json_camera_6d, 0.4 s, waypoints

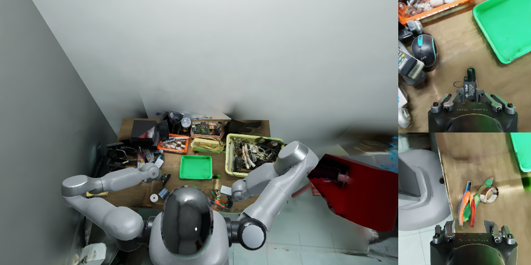R 167 429 1351, -14 46 87, 26 -83 48, 60. L -234 298 1449, 11 30 95, 86 44 -24, 25. Camera 1475, 2 -50 -86
{"right": {"position": [0.167, 0.429, 1.351], "rotation": [-0.955, -0.296, 0.003, 0.261, -0.835, 0.485], "gripper": 0.060}, "left": {"position": [-0.234, 0.298, 1.449], "rotation": [0.492, -0.845, 0.209, 0.864, 0.444, -0.239], "gripper": 0.025}}

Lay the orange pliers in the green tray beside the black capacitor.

{"right": {"position": [0.167, 0.429, 1.351], "rotation": [-0.955, -0.297, 0.003, 0.261, -0.835, 0.485], "gripper": 0.059}, "left": {"position": [-0.140, 0.258, 1.471], "rotation": [0.768, -0.635, 0.085, 0.612, 0.689, -0.388], "gripper": 0.010}}
